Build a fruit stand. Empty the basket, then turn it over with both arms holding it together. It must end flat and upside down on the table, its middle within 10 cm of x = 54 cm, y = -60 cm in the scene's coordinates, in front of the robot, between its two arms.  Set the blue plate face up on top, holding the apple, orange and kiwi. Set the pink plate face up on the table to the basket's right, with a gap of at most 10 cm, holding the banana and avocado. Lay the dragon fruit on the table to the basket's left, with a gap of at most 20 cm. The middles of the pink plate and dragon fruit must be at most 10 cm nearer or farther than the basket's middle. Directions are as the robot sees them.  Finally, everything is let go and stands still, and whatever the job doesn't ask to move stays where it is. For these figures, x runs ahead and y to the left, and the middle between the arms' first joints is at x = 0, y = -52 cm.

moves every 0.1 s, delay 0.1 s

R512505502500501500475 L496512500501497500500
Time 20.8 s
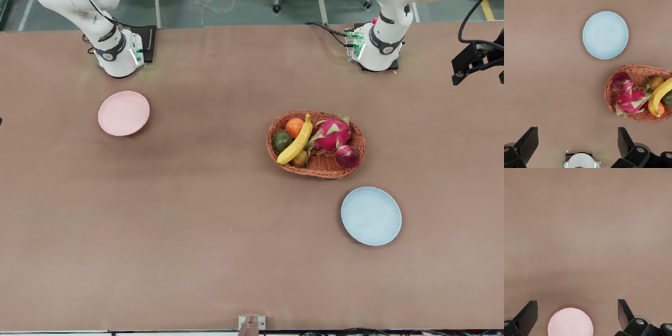C569 R348647329498600492400499506085e357593454 L611635344503600505400503497085e620593455

R524510503500502499475 L491524500501494501500
R548519506500505498477 L483546499502487502500
R566526508500507498493 L475564499502483503500
R580530511499508497500 L469577500503479503500
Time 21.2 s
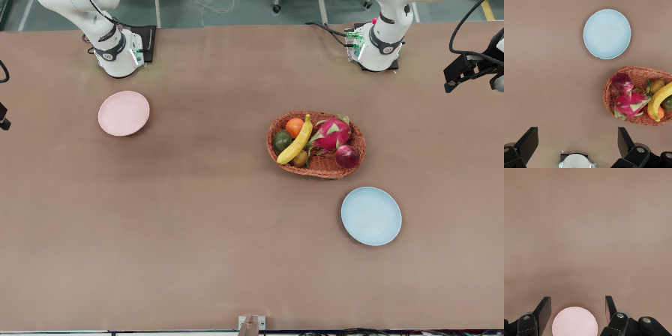C569 R355651329498600494400499508060e358593454 L609642344503600507401503491085e620593455

R586532514499509496500 L467583502503478504500
R586531517498509496500 L467584503504477504500
R584530519498509496500 L467583503503476504500
R583529519498510496500 L467582503503476504500
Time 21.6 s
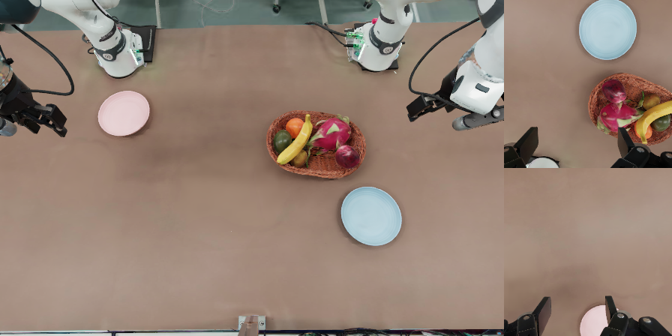C569 R378660331499600495401500514061e361593454 L601664343499599511404502472085e619594455

R582529519498510495500 L467581502503476504500
R582530517499510495500 L466581502504476504500
R582531514499510495500 L466581501504476504500
R583533511500510495500 L467580500504476504500
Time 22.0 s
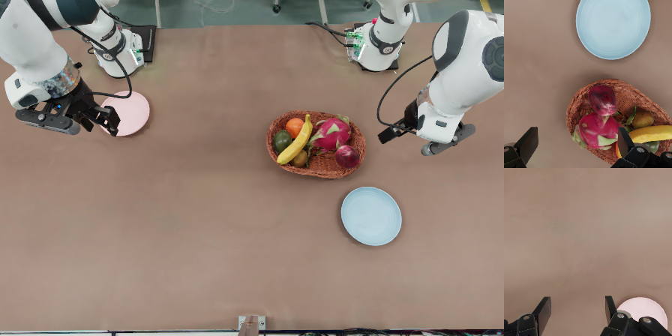C569 R407671337501600493403503523061e364594454 L591693343493599514415501448085e618595448

R584534509500510495500 L467579499503477504500
R585535507500510495500 L473568500503482504500
R585535506500510495500 L478557501502486503500
R585534505500509496500 L484540502501491502500
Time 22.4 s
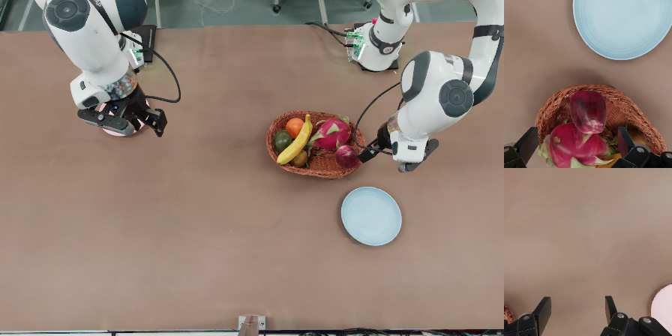C569 R432682342505600493405507531061e368595449 L583717343487598515427501432085e617598439

R585532503500509497500 L488527502500494502500
R586531501500509497500 L491513502499496502500
R588531500500509497500 L494504501499497501500
R589531499500509497500 L495498501
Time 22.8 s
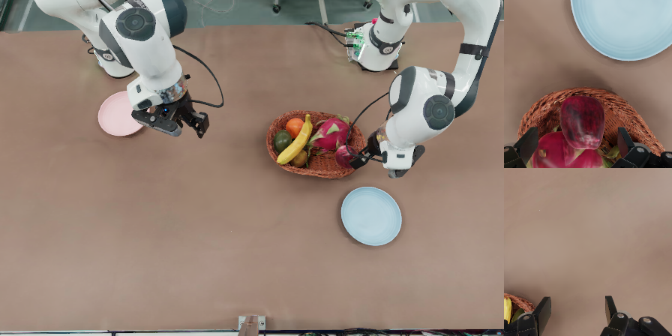C569 R457692347507600493408509539061e374598439 L580727344486598515430501428085e616600433

R590532498500509497500 L495497501
R591532498500509497500 L495497501
R592532498500510496500 L496497501
R592532498500510496500 L496497501
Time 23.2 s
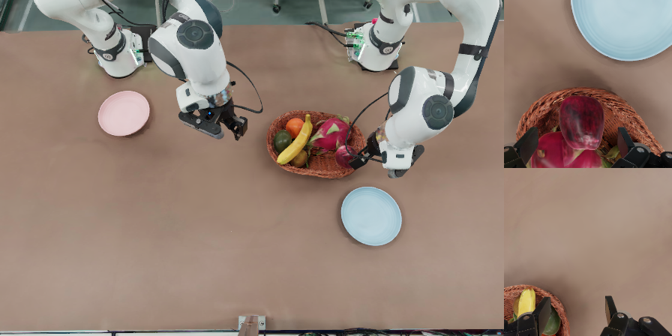C569 R479701350509599493411511545061e383604429 L580727344486598515431501428085e616600433

R592532498500510496500 L498497502
R590533497500509497500 L500497502
R589533496499509497500 L501497502
R573534494499508499500 L502498502
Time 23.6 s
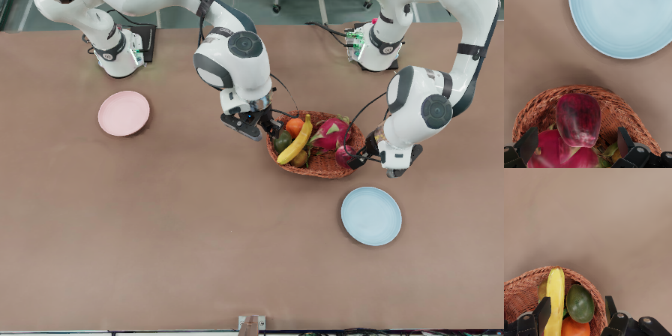C569 R508713355513599494417514553061e399619419 L579727344485598515432500427085e616600433

R558534492499507500500 L502498501
R537530489499505500500 L502499501
R522524487499504500500
R510513487499503501500
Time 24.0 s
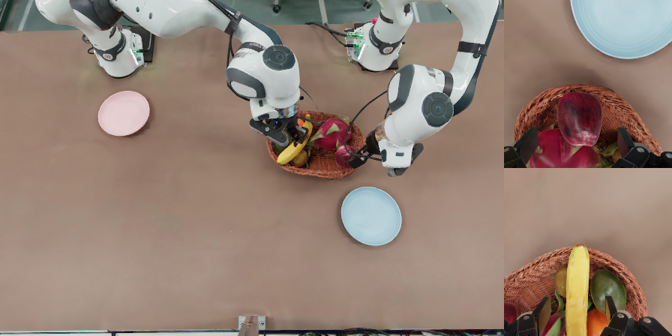C569 R524724356514599494419515557061e411633416 L579727344485598514432500427085e616599434

R504502489498503501500
R503495492498502501500
R502493495498502501500
R501494496498502501500
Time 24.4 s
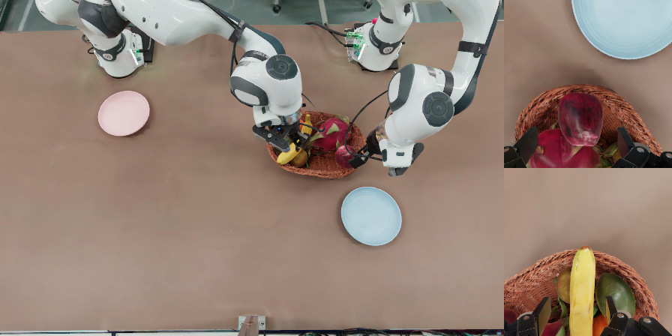C569 R526728354514599494420515558061e413637414 L579727344485598514432500427085e616599434

R500495497498502502500
R500497497
R500498498
hold
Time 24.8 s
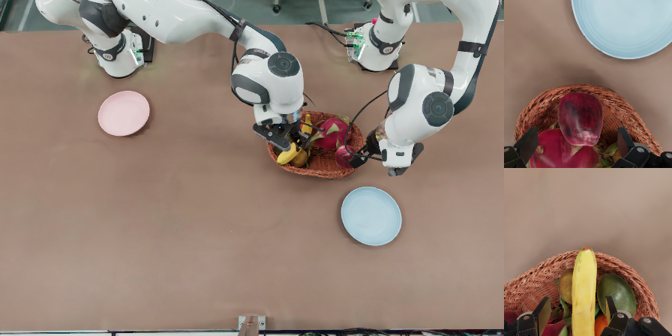C569 R526727353513599493420515559061e413638415 L579727344485598514432500427085e616599434

hold
R500502499
R500502499
hold
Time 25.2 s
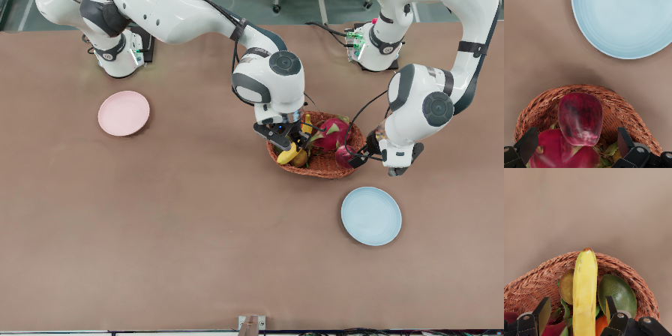C569 R526727353512599492421515559061e414638415 L579727344485598514432500427085e616599434

hold
hold
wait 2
R503510504 L498512502
R505520507 L497523504
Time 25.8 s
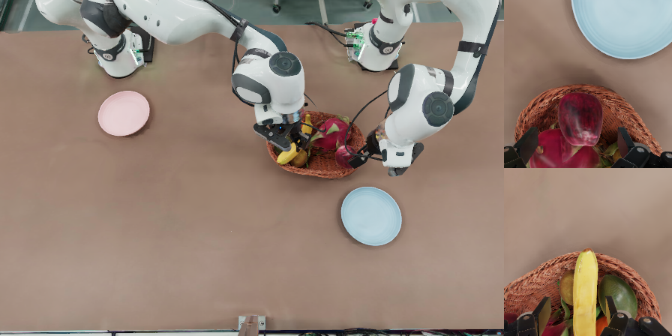C569 R526727353512599492421515559061e414638415 L579727344485598514432500427085e616599434

R506531507 L495536507
R508537505501500500500 L493544508
R508536500 L493543508
R508531496 L493538506
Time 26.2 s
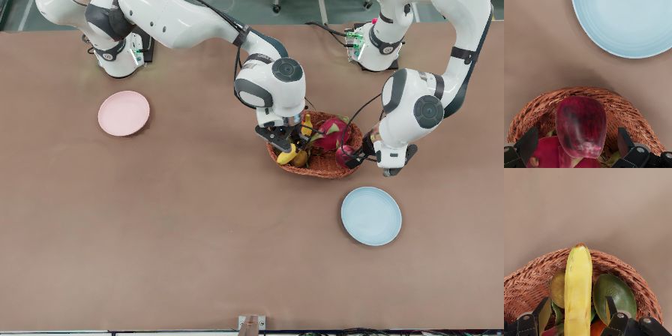C569 R527735356511599494420512559061e416641415 L578735346485598513432500427085e616601431

R509523494 L494530504
R508517495 L495523503
R508512496498500498500 L496517502
R507509496 L497513502
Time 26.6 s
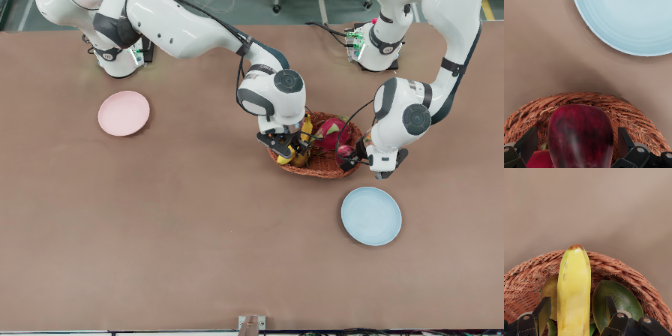C569 R528743355510599494420512559061e418647414 L577744348485598514432500427085e615603426

R506506497 L497509502
R505505498 L498506502
R504505499 L498504501
R504505499 L498503501
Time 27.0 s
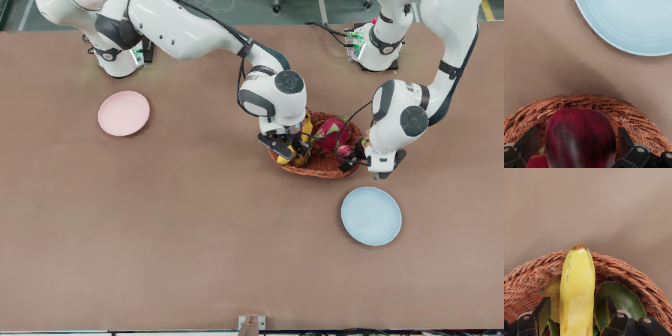C569 R528744354511599494420512559061e418648414 L577746348485598514432500427085e615604425

R503505499 L498503501
R503505499 L498503501
R503505500 L498503501
R501504501 L498503500
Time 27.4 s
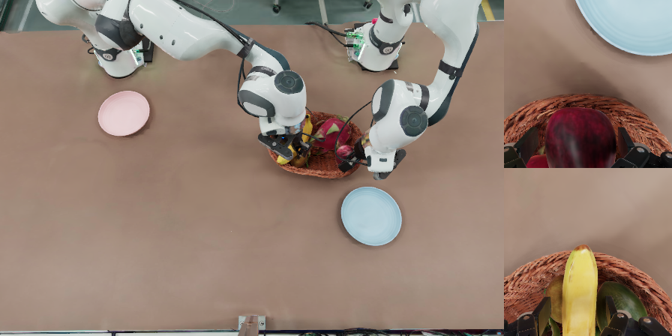C569 R529744354511599493421514559061e418648414 L577746348485598514432500427085e615604425

R501504502 L498502500
R500504503
R500504503
R500503503
